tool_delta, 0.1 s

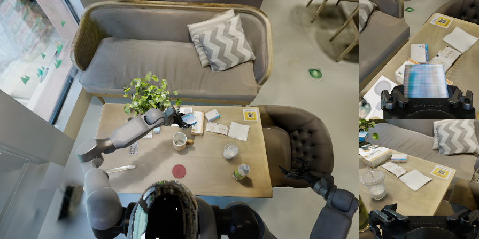R 560 1080 272, -36 58 73, 89 -2 46, 102. L 37 1144 556, 63 71 31, 46 -2 -89, 79. Camera 1296, -2 90 44, 100 2 0

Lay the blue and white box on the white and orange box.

L514500532501500500495
